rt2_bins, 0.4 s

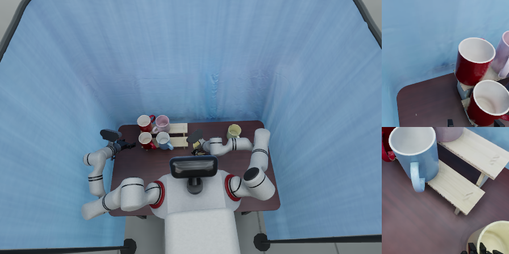R 318 -28 111, 32 28 -91, 65 -76 -1, 6. L 355 353 202, 57 -23 -79, -37 -93 1, 62. Camera -191 22 1387, 46 -3 -89, -7 -100 -1

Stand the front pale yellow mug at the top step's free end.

0 127 128 140 128 128 128 255 128 128 128 128 128 128 0
